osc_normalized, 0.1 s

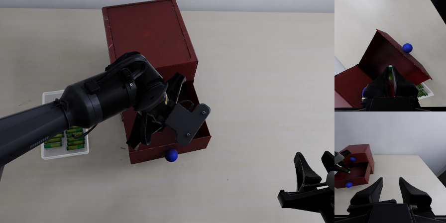R 177 -289 252, 92 7 -39, 8 -100 1, 41. L 282 -33 164, 20 -19 -96, -80 54 -27, 9. Camera 14 -19 722, 46 -3 -89, 3 -100 5

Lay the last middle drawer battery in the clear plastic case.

[0.000, 0.000, 0.000, 0.000, 0.000, 0.000, 0.17, -0.008, 0.129, 0.024, -0.004, -0.007, 0.128, 1.00]
